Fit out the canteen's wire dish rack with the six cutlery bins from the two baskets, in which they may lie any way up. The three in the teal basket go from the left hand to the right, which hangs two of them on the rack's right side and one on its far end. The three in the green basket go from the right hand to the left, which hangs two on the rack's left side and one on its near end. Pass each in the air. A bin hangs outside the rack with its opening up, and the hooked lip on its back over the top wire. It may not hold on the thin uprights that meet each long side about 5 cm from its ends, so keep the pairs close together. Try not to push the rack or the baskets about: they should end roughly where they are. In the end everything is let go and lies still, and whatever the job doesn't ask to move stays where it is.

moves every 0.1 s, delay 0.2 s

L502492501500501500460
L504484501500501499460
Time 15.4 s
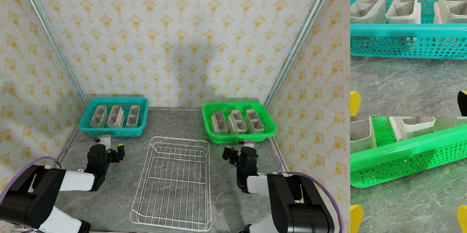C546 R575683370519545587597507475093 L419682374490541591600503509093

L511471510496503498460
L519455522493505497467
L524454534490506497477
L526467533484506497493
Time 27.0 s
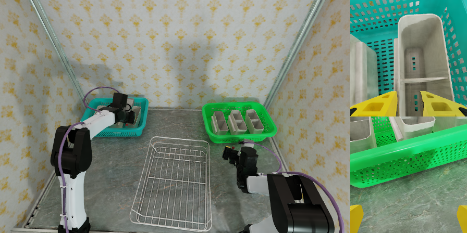C546 R575683370519545587597507475093 L435678419504576564599506487021

L498504499
hold
hold
hold
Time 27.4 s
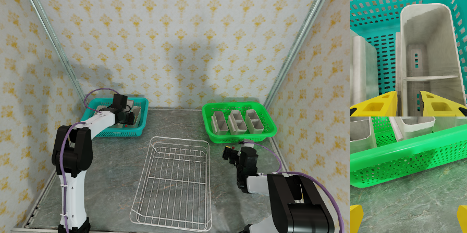C546 R575683370519545587597507475093 L434680419503578563599506488021

L500500499500499500478
L500500500500499500478
L500500500500499500494
hold
hold
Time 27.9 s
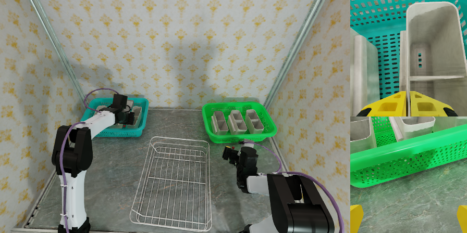C546 R575683370519545587597507475093 L434681419503578563599506488003

hold
L501494500501500500498
L500489499502500500498
L500478499504500500498
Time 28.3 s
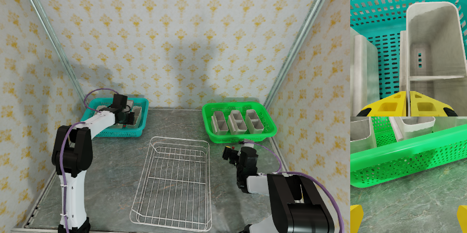C546 R575683370519545587597507475093 L434680419503578563599506488003

L500468498506500500498
R497490499501500501500 L500453498510500499498
R494479497502500503500 L499439498513500499498
R482463497500499507500 L499419496518500498498
R482466499500499507500 L499428496516500498498
R473462500497498510500 L499424493516500498498
R465470496489497514500 L500424492517500499498
R453469494483494518500 L501418490519501500498
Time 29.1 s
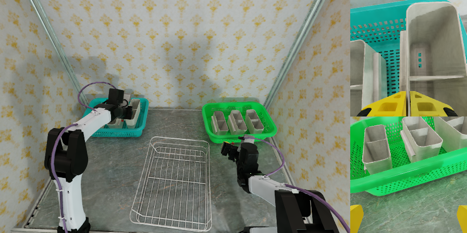C546 R571672370515542589597513478093 L434666419504571570599505489003

R465478493486496514500 L500429491517500500498
R465483489482497515500 L511430482519503504498
R461488485478496516500 L522434473521505507498
R455479487479495517500 L533445467520508510498
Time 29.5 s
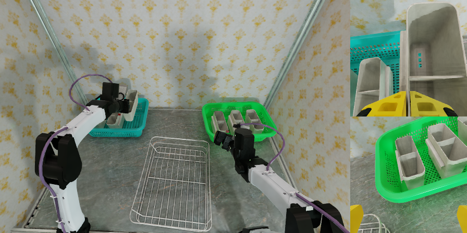C546 R559659373504549587595524482093 L434651418504563578599505490003

R457478489481495517500 L539449466520510511498
R462490487479496515500 L536453469520510511498
R475504486481497510500 L520462480517506508498
R474501486482497510500 L519466480517506508498
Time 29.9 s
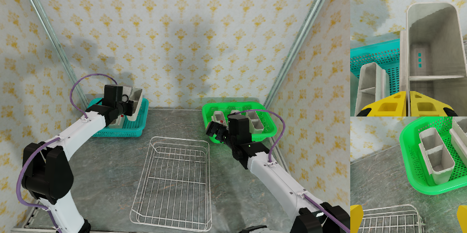C546 R547648373491558581591537483093 L443642408506555583598513483003

R472494487483496511500 L522467477518506509498
R464484490483495513500 L530469469518508510498
R472488491487496510500 L524465476517507507498
R472490489486496510500 L522465477518506506498
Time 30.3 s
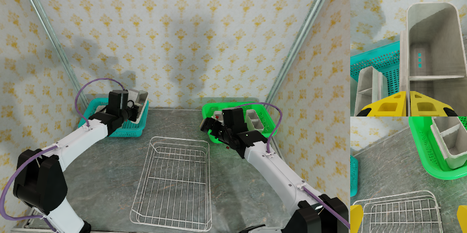C546 R539644372482567572588544481093 L450642401508550586595523478003

R471491488484496511500 L521468475519506507498
R465484490483495513500 L526475468518507509498
R473488490487496510500 L523474475516506506498
R473489487486496510500 L522473477517506505498
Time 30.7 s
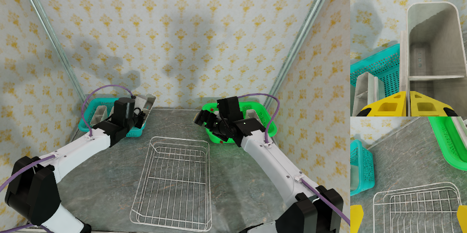C546 R530637373473570566583551480093 L458641393511545589591532473003

R470490486484496510500 L520475476518505505498
R463484489483495512500 L525480469518506507498
R472490489486496509500 L520477476516505504498
R474494487485496509500 L517476478517505503498
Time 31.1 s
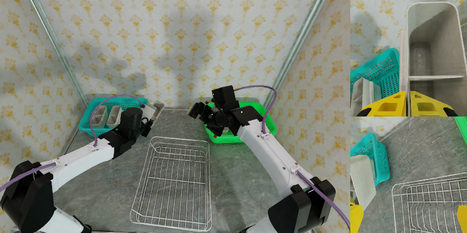C546 R522630373463571560578558479093 L467643385515540591585541468003

R475498487484496508500 L513476480517504503498
R471496490484495508500 L514479478516504503498
R473497490485495507500 L517479478515504502498
R479501490487496505500 L512478482513503501498
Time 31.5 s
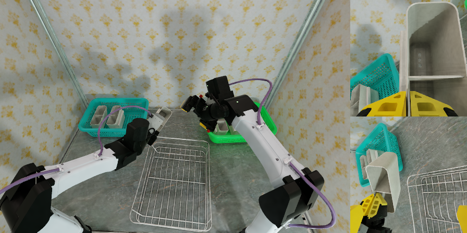C546 R514625374455572553573564476093 L474646379518535592580549465003

R484505491489497503500 L506479486512502500498
R486507492491497502500 L504480488511502499498
R487507494492497502500 L503481489510502499498
R488506495493497502500 L504482489509503498498
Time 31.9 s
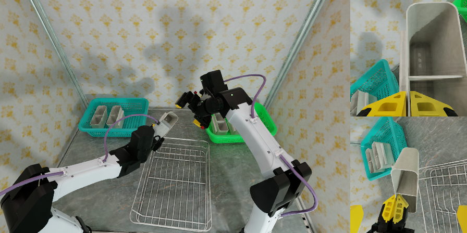C546 R509623375450573547571566474093 L479647374521532593576555464003

R488505496494498501500 L504482489508503498498
R488505496494498501500 L504484488508503498498
R488505495494498501500 L504484488508503499498
R492506495494498501500 L502483490508502498498
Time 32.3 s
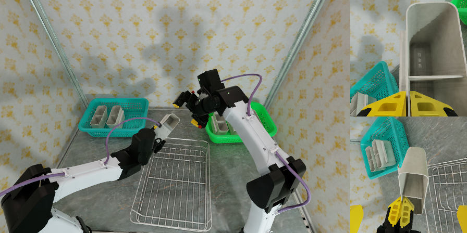C546 R506624376448573545570566474093 L480648373522531593574556463003

R494506494494498501500 L500481492508501498498
R495505493495498501500 L498480494508500497498
R495505493495498500500 L498481494507500497498
R496505493495498500500 L499481494507501497498
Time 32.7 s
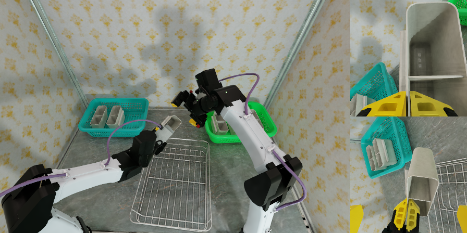C546 R505624376448573544570566473093 L481648372523530592573557463003

R496505493495498500500 L499481494507501497498
R496505494496499500500 L499482494506501497498
R497504495497499500500 L499483497505500497498
R498502497 L499489499504500498498
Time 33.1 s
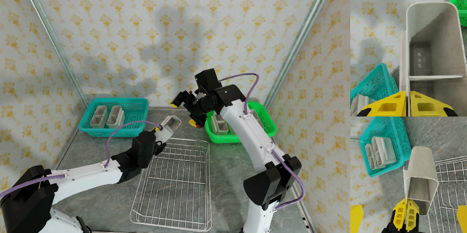C546 R505624375447574542570566473093 L481647371524528593573558464003

L500497500
L500502500
L500503500
L501503500
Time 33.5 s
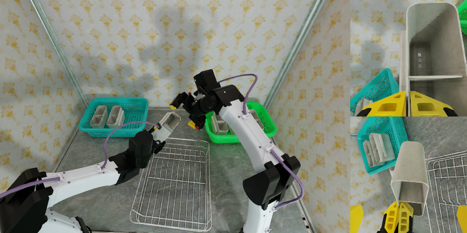C546 R504625374447575540570565472093 L481643370525523594575558467003

L501503500
L500503500
L500503500
L500503500
L500502500
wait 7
R494507503499499500500
R487514505497498499500
R488514505497498499500
R487516505497498499500
R490515504497498499500
R490513504
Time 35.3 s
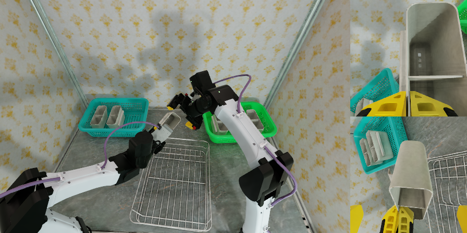C546 R501629376447576537572564471093 L481643370525523594574558467003

R489512504498498499500
R491509503
R492507503
R494507503499499500500
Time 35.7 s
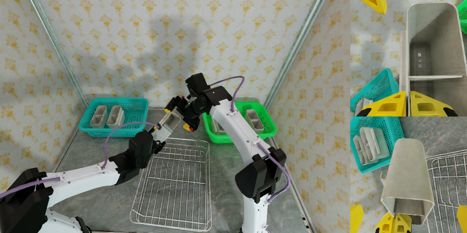C546 R498633377448578534573562471093 L481643370525523594574558467003

R494508503
R493509504499499499500
R493509504
R495506503
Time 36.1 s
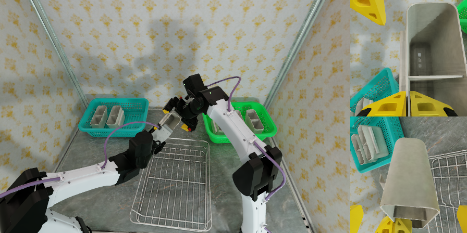C546 R497635377448579533574561470093 L481643370524523594574558466003

R498504502
R499501502
R499501502
R499501502
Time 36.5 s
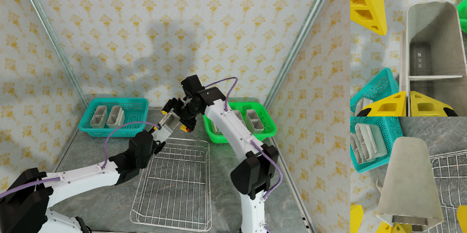C546 R495637378448579531574560470093 L481643370524523594574558466003

R499501502
R499501502
R499501502
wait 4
R500499501500500500460
R500500501500500500460
R500500500500500500460
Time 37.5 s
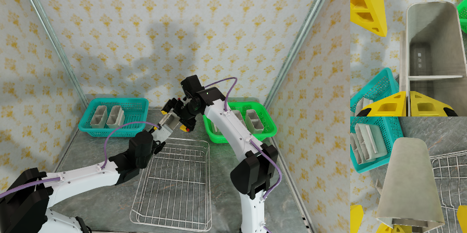C546 R495637378448579532574560471084 L481643370524523594574558466003

R501500499499500500460
R501500499499500500460
R501500499499500500460
R501500499500500500460
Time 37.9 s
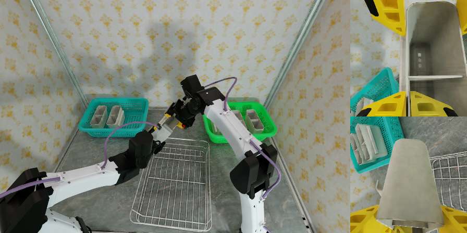C546 R495637379448579532574561471051 L481643370524523594574558467003

L501500500500500500522
L501500500500500500522
L501500500500500500515
hold
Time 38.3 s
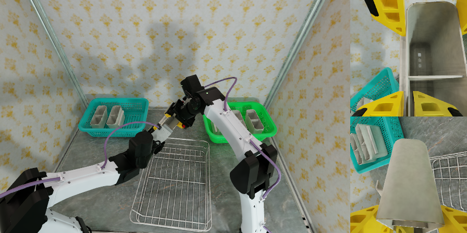C546 R495637379448579532574561471051 L481643370524523594574558467016

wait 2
L500496491501502498500
L499492482502504497500
R508503508499501500490 L494491469500506495500
R515506518499502500490 L488489459499508494500
R527504513498502499490 L480490474496504492500
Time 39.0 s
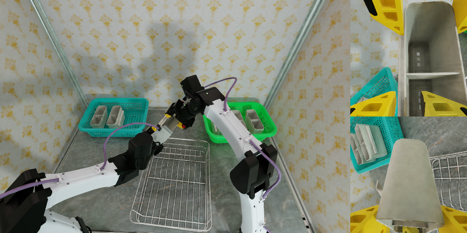C546 R495637379448579532574560470051 L480643368526523594574558466023

R538501506497501498490 L474497492493500491500
R543496494497499498490 L473507507489496492500
R543493481496497498490 L470513514487494493500
R543488472497495498490 L471509515487494492500
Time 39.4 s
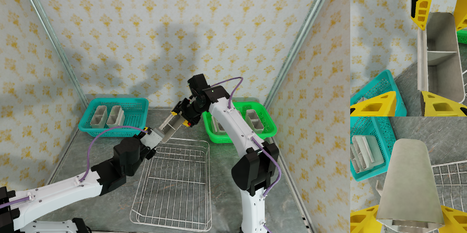C546 R503639383450580533573559466051 L475638361531521593577552462023

R542479468499495499490 L473500516489494490500
R529477473501495500490 L483494511493496491500
R530482472500495499490 L484495512493496491500
R532489471499494498490 L482499514492496491500
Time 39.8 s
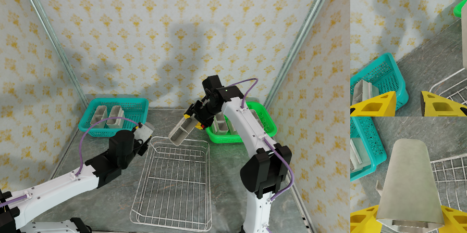C546 R517640380453583530575555463051 L466642367525531592582544463023

R539493467497494498490 L475500519491494490500
R531491473498496499490 L482502515492495492500
R530490472498495499490 L484507514491496493500
R530493470498494498490 L483509515490496492500
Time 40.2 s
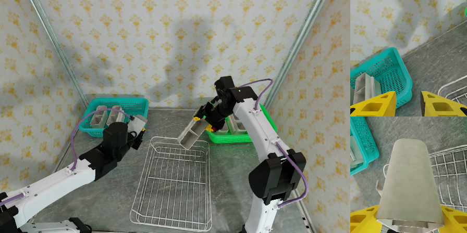C546 R527639374455585528577553464051 L459640372522534591587536466023

R536497465497494498490 L477508519489494491500
R529496470497496498490 L482505515492495493500
R529497470497495498490 L485507513492496493500
R529499469497494497490 L483509514491496492500
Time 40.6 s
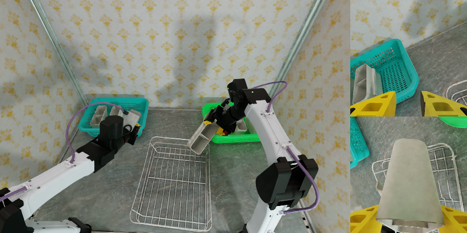C546 R537639369457587526579550463051 L453642377518540590590529468023

R534504464496494496490 L477510519490494491500
R528501468496496497490 L481508516492494492500
R527502468496495497490 L484509514492495492500
R527505466496494496490 L483510514491495492500
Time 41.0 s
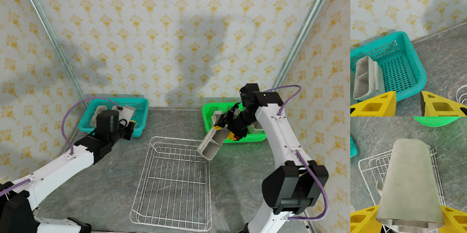C546 R547642364460589523581546463051 L447644382516546588593522472023

R532511462494494494490 L478511518490494491500
R528507466495495495490 L481509515492495493500
R526508465495494494490 L482512514491495492500
R526510461494493494490 L482514515491495492500
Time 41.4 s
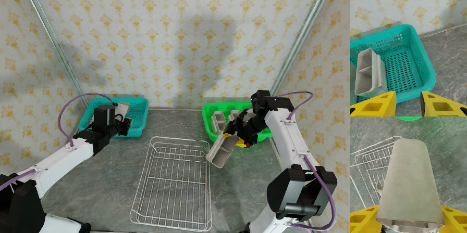C546 R556645358462590520583543463051 L442646387513551585596515476023

R530514456492493494490 L477515519490493491500
R523509463493494495490 L482513513492495493500
R517510460491493495490 L483514512491495492500
R514512456490492495490 L482514513491495492500
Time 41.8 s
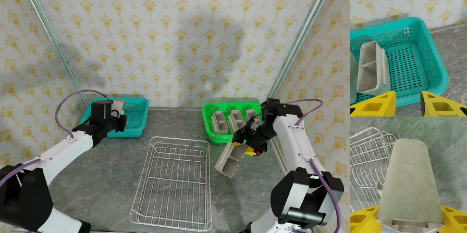C546 R564650350465593515585538464051 L436649393511556582598509480023

R515517448487491494490 L477516519490493491500
R513510456489493495490 L482514513492494493500
R503510456488493496490 L482517511491495492500
R493511453486492496490 L482518512491495492500
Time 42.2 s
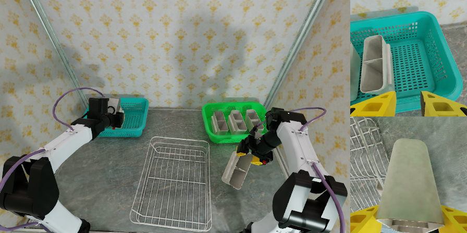C546 R569657342468595506588532466051 L430652398510561579599503485023

R488515447484492496490 L477519517490493491500
R480512453486492497490 L478522514490493492500
R476507462488494499490 L484522509490495493500
R476503470490496500490 L489520505491496493500
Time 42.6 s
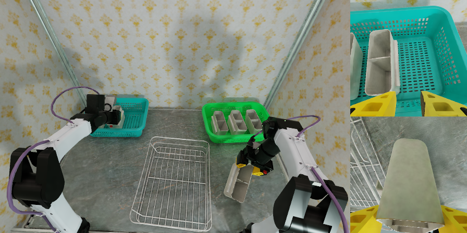C546 R567663332471596495591526469051 L424656403509566575600497491023

R479502476492498500490 L491517505492497494500
R485500479493500500490 L492514503493497495500
R488499481494500500490 L492513503495497496500
R490498483494501500490 L493512503495497497500
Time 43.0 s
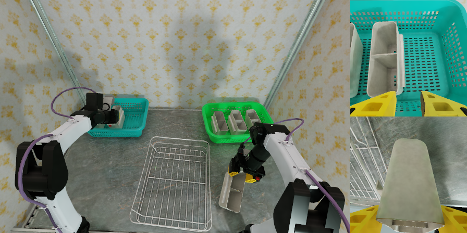C546 R559666326471595487593524474051 L421661406509570571600493494023

R490497483494500500490 L493511503496497497500
R490497482494500500490 L492510504496497498500
R491497482494500500490 L492510503497497498500
R491497482494501500490 L491509504497497498500
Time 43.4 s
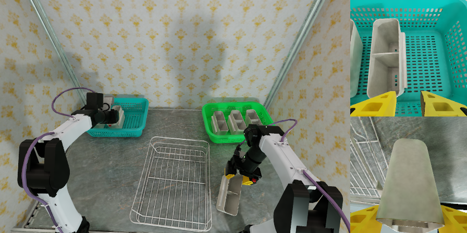C546 R556667325472595484594523475051 L420663407509571570600492495023

R492496482494501501490 L491510504497497498500
R494496484495501501490 L492508503497497498500
R496495486495501501490 L493507502498497498500
R497494487496501501490 L495505502498498498500
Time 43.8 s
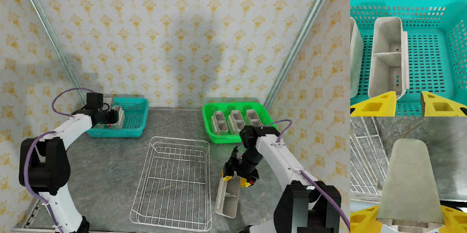C546 R554668323473594481594522475051 L419664407508572569600492496023

R497494487496501501490 L495505502498498498500
R497494487496501501490 L495505502498498498500
R497494487496501501490 L495505502498498498500
R497495488496501501490 L495505500498498498500
R498496488495501501490 L498504499
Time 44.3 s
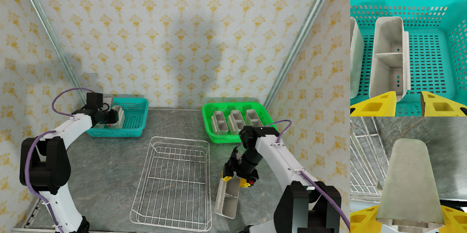C546 R554668323473594481594522475051 L419664408508572569600492497023

R498497489495500501490 L500502499
R499498492496500501490 L501501499
R500499495
R500499498
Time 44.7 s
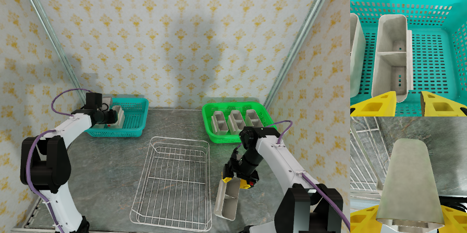C546 R553667321472594479594522474051 L418665408508573568600490499023

hold
hold
hold
hold
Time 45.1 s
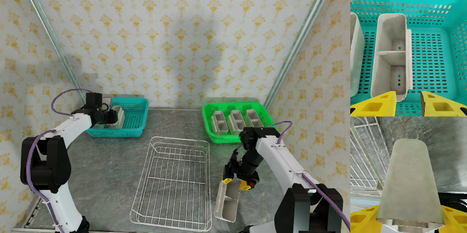C546 R553666320471593477594522473051 L418665408508573568599490499023

R492500505500496499490 L500506506499500501500
R484500509499493499490 L499512512
R477501512498489499490 L499521519497500500500
R476503515498489499490 L499527522496500500500
R481505513497491499490 L499527521497500500500
R485506511497494499490 L500525516497500500500
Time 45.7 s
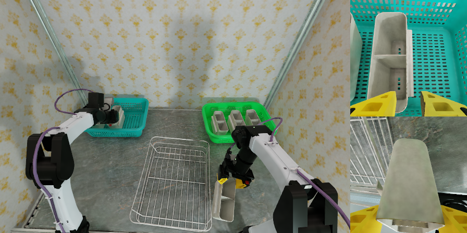C546 R547666320474593474596522482051 L418670412508575566599490499023

R491505510498497499490 L500515509
R493508510497498499490 L501510508499500501500
R494511510495498499490 L501508508
R494515510493498498490 L501506506
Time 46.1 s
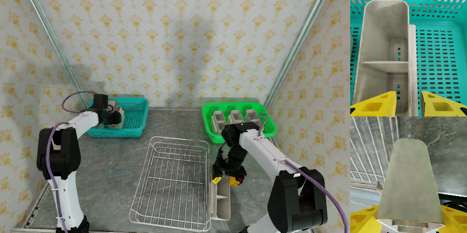C546 R543668322477592468597521489051 L418678416508578562599490499023

R494515510493498498490 L501506503
R495511509495499498490 L501503502
R496510509496499499490 L501501502
R496510509496499499490 L501501502
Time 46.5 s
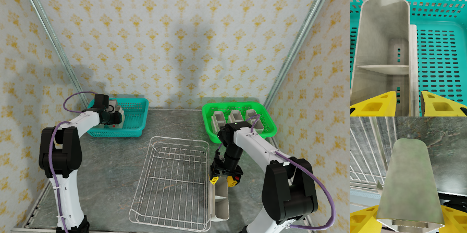C546 R542672322479589461598518489051 L418680418508578562599490500023

R496510508496499499490 L501501502
R496510508496499499490 L500501502
R496510508496499499490 L499501502
R496509508497499499490 L499500502
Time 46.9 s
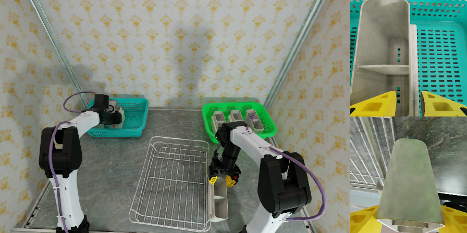C546 R542674323480588456598517489051 L418680418508578562599490500023

R496508507
R497506506
R497505507
R498505507
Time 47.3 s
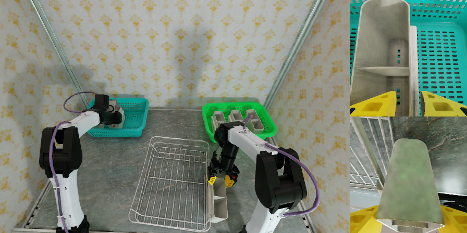C546 R541676323481586454598516489051 L418680418508578563599490499023

R498505507
R497505507
R498504506
R498502505
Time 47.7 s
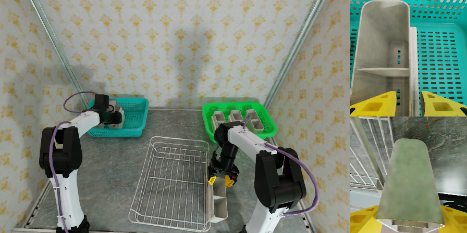C546 R541676324481586453598516489051 L418680418508577563600490500023

R499502504
R499502504
R499502503
R499502503
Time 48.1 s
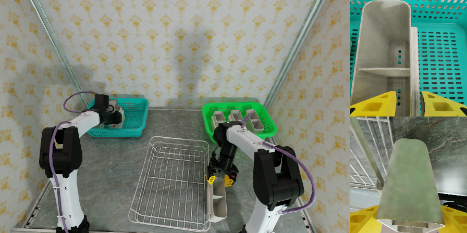C546 R541677324481586452598516489051 L418680418508577563600490500023

R499502503
R500502503
R500502503
R500502503
R499501503
R500501503
R500502503
R500501503
R500501503
R500501503
R500501503
R500501503
R500501503
R500501502
R500501502501500500528 L500500500499500500476
R500501502501500500528 L500500500499500499476
R500501501500500500524 L500500500499500499493
R502497491495500499500
R503495487493500498500
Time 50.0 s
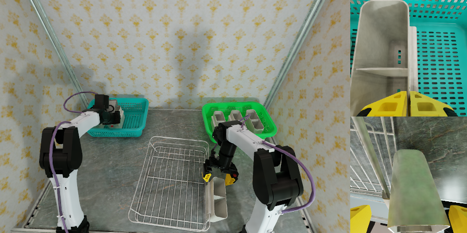C546 R540678328480588457598517490077 L418680418508577563600490500003

R503495487494500498500
R505487489498501499500 L501495498500501500498
R506480491502501500500 L501489497501500500498
R507469495510503502500 L500479497503500500498
